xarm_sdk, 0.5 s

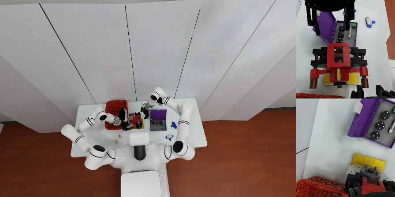R 365 -33 218, 1 28 -96, -92 -37 -11, 61. L 278 98 189, 3 -44 -90, -100 -8 0, 32. Camera -178 -34 1420, 50 -3 -87, -7 -100 0
right.set_servo_cartesian([365.0, -32.6, 218.4, -173.2, 14.8, -66.2])
right.set_gripper_position(836)
left.set_servo_cartesian([277.5, 98.2, 189.4, 179.8, -26.4, -85.4])
left.set_gripper_position(442)

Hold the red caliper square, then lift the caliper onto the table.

right.set_servo_cartesian([345.9, 17.3, 226.2, -179.8, 20.9, -85.2])
right.set_gripper_position(850)
left.set_servo_cartesian([277.7, 98.3, 189.3, 179.8, -26.4, -85.3])
left.set_gripper_position(440)
